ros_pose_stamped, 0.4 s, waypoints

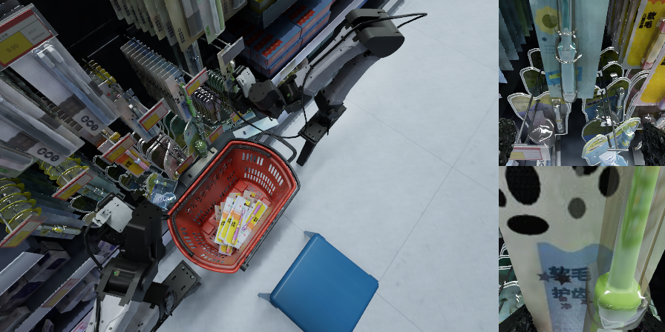R 281 -203 566, 96 3 -27, 4 -100 4, 52. L 218 284 605, 91 -1 -42, -1 -100 0, 83. Camera -117 162 1239, 24 -27 -93, -75 -66 0
right_pose: {position: {x: 0.2812, y: -0.2031, z: 0.5655}, orientation: {x: 0.797, y: 0.030, z: 0.603, w: 0.005}}
right_gripper: {position: 0.0524}
left_pose: {position: {x: 0.2183, y: 0.2841, z: 0.6046}, orientation: {x: 0.842, y: -0.007, z: 0.539, w: 0.002}}
left_gripper: {position: 0.0833}

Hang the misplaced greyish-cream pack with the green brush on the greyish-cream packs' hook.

right_pose: {position: {x: 0.2622, y: -0.2123, z: 0.5888}, orientation: {x: 0.777, y: -0.012, z: 0.629, w: -0.002}}
right_gripper: {position: 0.0115}
left_pose: {position: {x: 0.2182, y: 0.2841, z: 0.6043}, orientation: {x: 0.842, y: -0.007, z: 0.539, w: 0.002}}
left_gripper: {position: 0.0844}
